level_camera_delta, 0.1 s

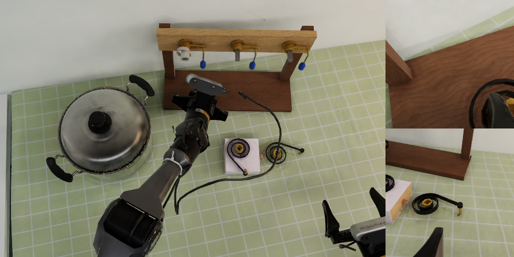R 347 834 131, -20 34 92, 97 -8 24, 100. L 28 920 423, 13 66 74, 94 16 -30, 20. Camera 987, 0 94 34, 100 0 0

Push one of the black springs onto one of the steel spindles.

L513471497511523510480
